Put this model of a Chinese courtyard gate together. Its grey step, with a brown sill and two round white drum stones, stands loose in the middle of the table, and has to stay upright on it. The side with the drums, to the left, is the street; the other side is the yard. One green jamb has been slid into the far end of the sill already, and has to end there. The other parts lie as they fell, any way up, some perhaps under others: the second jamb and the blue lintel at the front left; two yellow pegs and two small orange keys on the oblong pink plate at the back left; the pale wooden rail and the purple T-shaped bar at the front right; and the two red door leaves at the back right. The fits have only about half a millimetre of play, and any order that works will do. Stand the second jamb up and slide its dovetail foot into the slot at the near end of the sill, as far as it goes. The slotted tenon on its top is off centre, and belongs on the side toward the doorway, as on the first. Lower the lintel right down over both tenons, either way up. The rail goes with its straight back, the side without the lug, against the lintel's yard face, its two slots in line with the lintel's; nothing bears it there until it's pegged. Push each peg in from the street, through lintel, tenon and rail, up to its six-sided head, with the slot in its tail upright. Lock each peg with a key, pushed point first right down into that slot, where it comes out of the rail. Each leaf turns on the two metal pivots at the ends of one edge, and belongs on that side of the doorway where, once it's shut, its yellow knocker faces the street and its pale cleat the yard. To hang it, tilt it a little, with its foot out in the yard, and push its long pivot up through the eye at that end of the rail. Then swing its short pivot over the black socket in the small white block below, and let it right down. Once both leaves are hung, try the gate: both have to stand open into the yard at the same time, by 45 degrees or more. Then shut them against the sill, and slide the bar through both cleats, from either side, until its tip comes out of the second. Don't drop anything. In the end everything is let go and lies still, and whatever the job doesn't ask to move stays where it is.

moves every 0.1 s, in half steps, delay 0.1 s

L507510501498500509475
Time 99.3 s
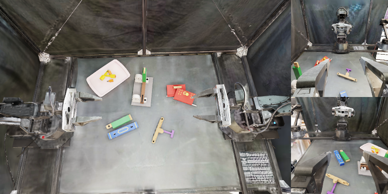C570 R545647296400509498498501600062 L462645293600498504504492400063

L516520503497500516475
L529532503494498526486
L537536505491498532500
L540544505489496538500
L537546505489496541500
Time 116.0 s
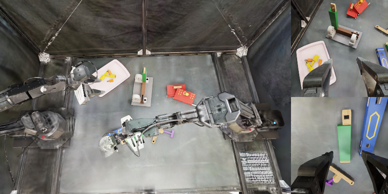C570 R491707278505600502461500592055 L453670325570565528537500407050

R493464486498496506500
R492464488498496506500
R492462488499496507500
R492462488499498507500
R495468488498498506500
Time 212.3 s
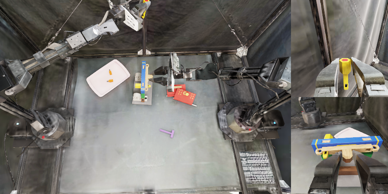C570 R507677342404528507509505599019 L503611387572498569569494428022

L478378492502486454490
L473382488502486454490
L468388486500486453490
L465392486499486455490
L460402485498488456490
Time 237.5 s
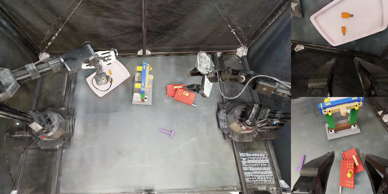C570 R546669332428566521531504595050 L452681365500593536404510474038

L510562503486492507500
L509550502488494505500
L506542502490496505500
L504538501490496505500
L506534502492496504500
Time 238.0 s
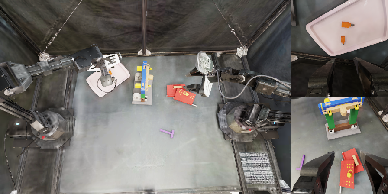C570 R546669332428566521531504595050 L453690365496595530405505470038

L504532501492496504500
L504530501492496504500
L504528501495496503500
L503530503493496505500
L504524501495496503500
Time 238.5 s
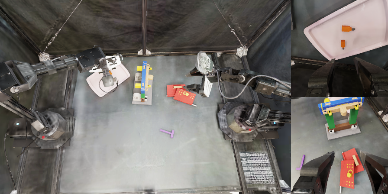C570 R546669332428566521531504595050 L453694365495596527405503469038

L504518501495498503500
L502514501
L502514501
L502512501
L502512501
L500510500
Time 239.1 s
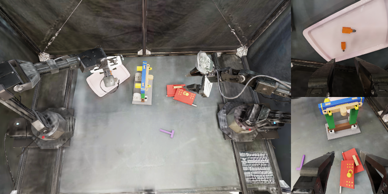C570 R546669332428566521531504595050 L454696365494597525405502468038

L500506500
hold
hold
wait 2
L500514503
L499530507
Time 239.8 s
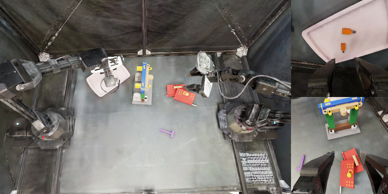C570 R546669332428566521531504595050 L454697366493597524405501468038

L496544507
L492550506
L490546502
L490536499
L491530498
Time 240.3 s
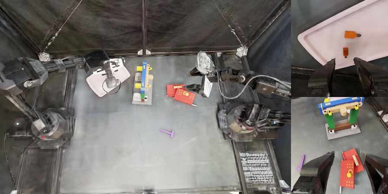C570 R546669332428566521531504595050 L454705368494597525405502468038

L491528498
L490526499
L490524499
L491520498
L490520497
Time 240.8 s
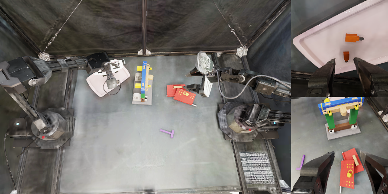C570 R546669332428566521531504595050 L454709369494597525405502468038

L490522497
L491518495
L491512495
L491510495
L491508495
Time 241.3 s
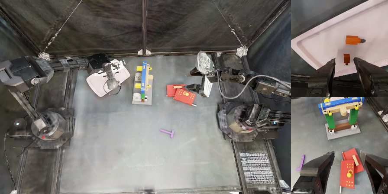C570 R546669332428566521531504595050 L454711369494597525405502468038

L494504495
L495502496
hold
hold
hold
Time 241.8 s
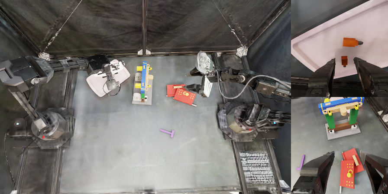C570 R546669332428566521531504595050 L453712368493597524405501468038

hold
L502500501502498501462
L502498501502500501462
L503498500501500498476
L504498498500502500489
L504500498500502500489
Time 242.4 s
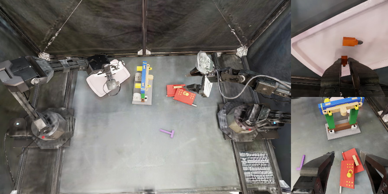C570 R546669332428566521531504595050 L452712369493597525406501467012

L501500498500500500489
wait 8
L500486500
L503474500
L504440501
L510408506
L512380508504504498490
L510368503504504498490
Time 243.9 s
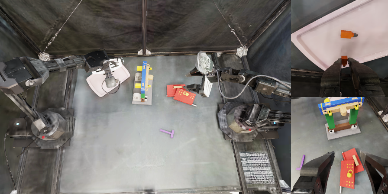C570 R546669332428566521531504595050 L452700368491597524406499467012

L512384502504512501490
L513404500505518504490
L516438503506528508490
L519460506507536511490
L522472508508542512490
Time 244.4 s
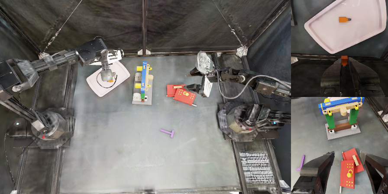C570 R546669332428566521531504595050 L454684368490596527402494482012

L523478509508542515490
L523482509509542518490
L522484508509542518490
L522486508507542519490
L523486509507540519490
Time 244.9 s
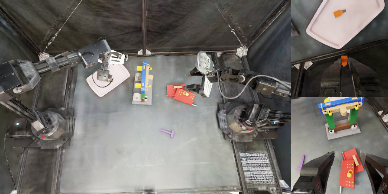C570 R546669332428566521531504595050 L459680370488593535403482514012

L525486508507540519490
L525484508507540519490
L525484508507540522490
L526484506507540522490
L526484506507540522490
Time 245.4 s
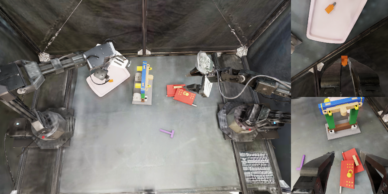C570 R546669332428566521531504595050 L465678370486589543415467541012

L526484506509540523490
L526482506509540523490
L527480505508540525490
L527480505508540525490
L527480505508540525490
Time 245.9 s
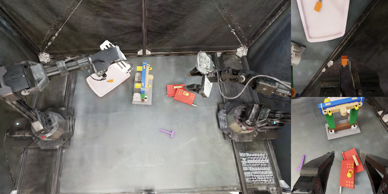C570 R546669332428566521531504595050 L471676370484585551438452562012

L529480503509540526490
L529478503509538526490
L529476503509538526490
L530478502509538526490
L529476503511538527490
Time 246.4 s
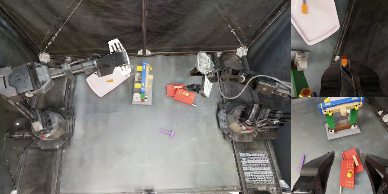C570 R546669332428566521531504595050 L477673369484579559468440573012

L530474502511536527490
L528474501511536530490
L531472500511536530490
L533472499512536529490
L530472499512534529490
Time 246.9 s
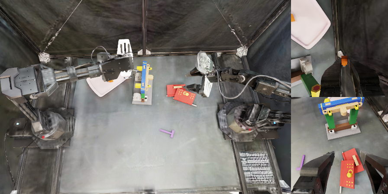C570 R546669332428566521531504595050 L483669367485573567502432574012

L530470499513534532490
L529470496513534532490
L532470496513534532490
L532468496513534532490
L532466493514532533490
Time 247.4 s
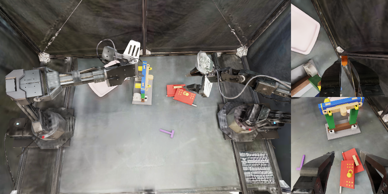C570 R546669332428566521531504595050 L488666365487565575537433565012

L532466493514532533490
L533464492517532533490
L533464492517530533490
L533462489516530534490
L533460489516528534490
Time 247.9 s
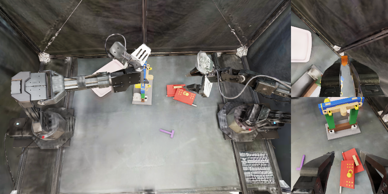C570 R546669332428566521531504595050 L494662362490556582566442548012

L534460487518528534490
L533460486518528534490
L535458483518528534490
L534456482518526534490
L535454480520526535490
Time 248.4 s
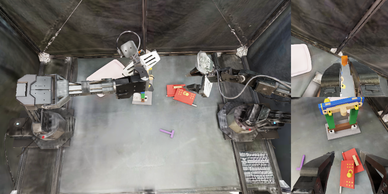C570 R546669332428566521531504595050 L500656358494546589587459527012

L534456479520524535490
L532454477520522535490
L534454476521522534490
L534458476521522534490
L531466476523520532490
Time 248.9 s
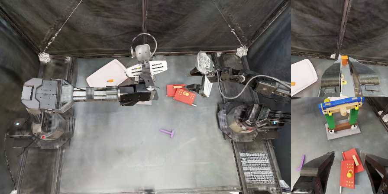C570 R546669332428566521531504595050 L506651352499533594599487505012

L525500479517514523490
L520532486514510517490
L511552493509506511490
L503552500506502505490
L499542502506502502490
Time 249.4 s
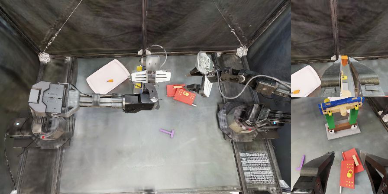C570 R546669332428566521531504595050 L509660350501528596600496500012

L499534502
L499526502
L500514503
L500510503
L500510503
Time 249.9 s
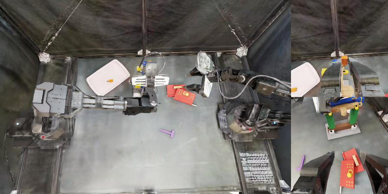C570 R546669332428566521531504595050 L508665350501528596600496500012

L497510503
L499510502
L497508503
L499506502
hold
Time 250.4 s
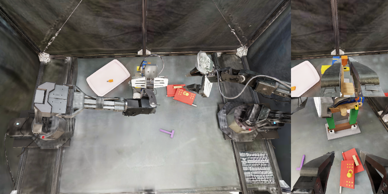C570 R546669332428566521531504595050 L508669350501528596600496500012

hold
L502494501
L502492501
L500496503
L500496503
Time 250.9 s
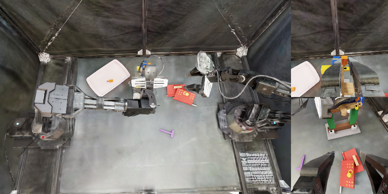C570 R546669332428566521531504595050 L508669350502526597600497499012

hold
hold
hold
L500500500500500500504
L500502500
L503502500
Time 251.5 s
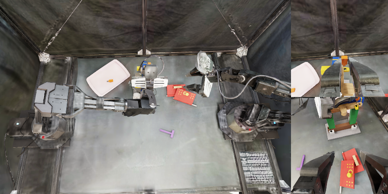C570 R546669332427566521531504595050 L508669350502526597600497499012

L503504500
L504504501
L504502501
L503500500
L503500500
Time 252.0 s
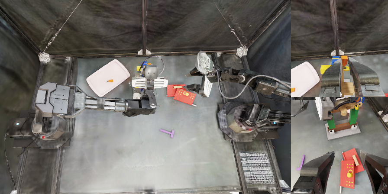C570 R546669332427566521531504595050 L508670350502526597600498499012

L503502500
L503504500
L503504500
L503504500
hold
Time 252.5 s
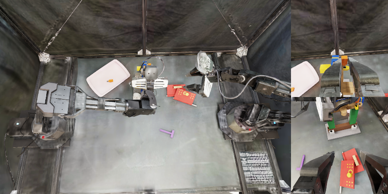C570 R546669332427566521531504595050 L508671350502526597600497499012

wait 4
L502500501
L502500504
L502502504
L500500506
L499500507
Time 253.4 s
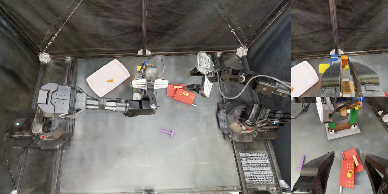C570 R546669332427566521531504595050 L509671350502526597600497498012

L499500507
L499498504
L499498504
L498498506
L499498504
L499498504
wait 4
L500498503
L500498503
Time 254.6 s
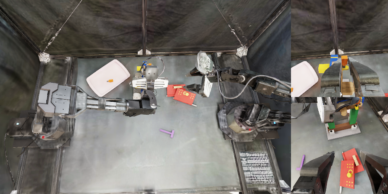C570 R546669332427566521531504595050 L509671351502526597600497499012

L499498502
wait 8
L500500500
L500502500
L500504500
L500508497
L501512496
L501516496
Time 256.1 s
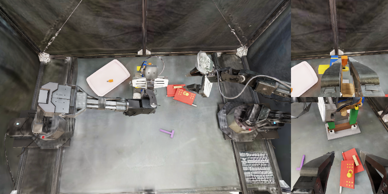C570 R546669332427566521531504595050 L509671351502526597600496499012

L501520493
L501520496
L501520496
L500520494
L500520494
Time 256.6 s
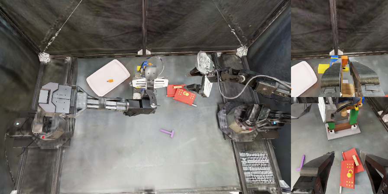C570 R546669332427566521531504595050 L509672351502525597600495499012

L500520494
L498518496
L498518496
L498518496
L500500500500500500500
L500500500
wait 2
L500500500
L498498499
L497494497500502497500
L497490497
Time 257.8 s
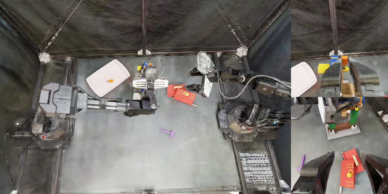C570 R546669332427566521531504595050 L509672351503523597600496498012

L497488495
L498484493498500496500
L498482493
L499482492
L501482493
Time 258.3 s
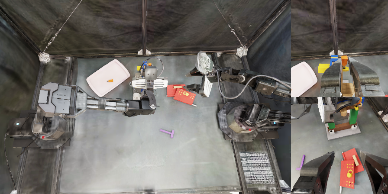C570 R546669332427566521531504595050 L508672351503524597600495498012

L500482494
L501482496
L501482496
L501482496
L501484496
L500482500
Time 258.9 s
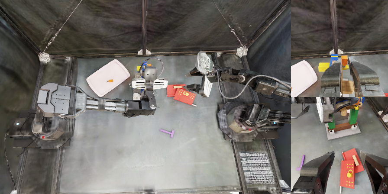C570 R546669332427566521531504595050 L508671350503525597600494498012

L502488501
L502492501
L502496501
L502496501
hold
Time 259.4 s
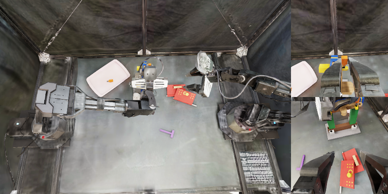C570 R546669332427566521531504595050 L508670350503525597600494498012

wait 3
L499500502
L497502500
L497504500
L497506500
L497506500
L497506500
L497506500
L497504500
hold
hold
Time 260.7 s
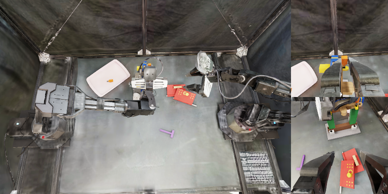C570 R546669332427566521531504595050 L508670350503524597600494498012

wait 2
L500500500
L500504500
L500506500
L500508500
L500510500
L500512500
L502512501
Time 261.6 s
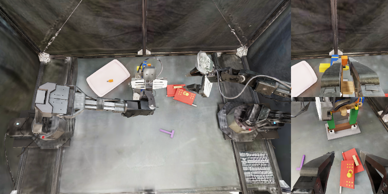C570 R546669332427566521531504595050 L508671350503524597600493498012

L502516501
L500520500
L501522498
L501524498
L503524500
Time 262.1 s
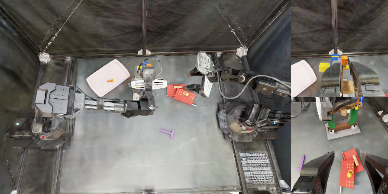C570 R546669332427566521531504595050 L508671350504524597600492498012

L503524500
L502522501
L502520501
L502520501
L501514498
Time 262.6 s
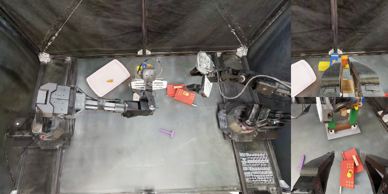C570 R546669332427566521531504595050 L508673350504524597600493498012

L501508498
L500506500
hold
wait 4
L500502500500500500514
L500502500500500500507
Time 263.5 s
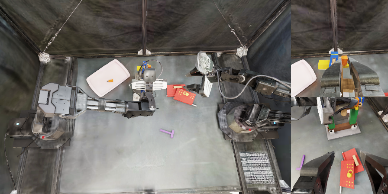C570 R546669332427566521531504595050 L508674350504524597600493498015

hold
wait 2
L498504499
hold
L499500489
L501494480
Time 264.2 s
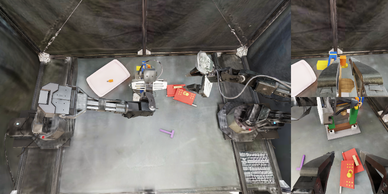C570 R546669332427566521531504595050 L508674350503524597600494498019

L493488468498498499500
L488482456497496495500
L465476470492486491500
L443472493488478487500
L428468517486470483500
